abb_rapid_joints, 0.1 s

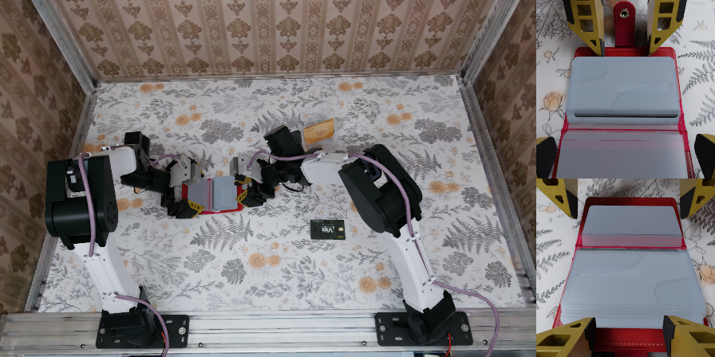R joints 37 130 82 -3 -45 -41, 344 100 21, -7 83 -56, 100 8 -1, 45. L joints 5 112 63 -41 51 89, 335 205 35, 7 -78 -63, -100 -9 1, 93. Camera -162 -1 947, 50 3 -86, 0 -100 -3
T_ROB_R: MoveAbsJ [37.1,130.4,82.5,-2.9,-44.7,-40.7], vmax, fine, tool0;
T_ROB_R: g_MoveTo 44.9;
T_ROB_L: MoveAbsJ [5.0,111.6,63.0,-41.0,51.3,89.4], vmax, fine, tool0;
T_ROB_L: g_MoveTo 93.4;

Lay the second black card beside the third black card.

T_ROB_R: MoveAbsJ [36.6,130.0,82.0,-3.5,-45.1,-41.3], vmax, fine, tool0;
T_ROB_R: g_MoveTo 45.8;
T_ROB_L: MoveAbsJ [5.2,113.0,62.1,-38.8,55.2,90.0], vmax, fine, tool0;
T_ROB_L: g_MoveTo 93.8;
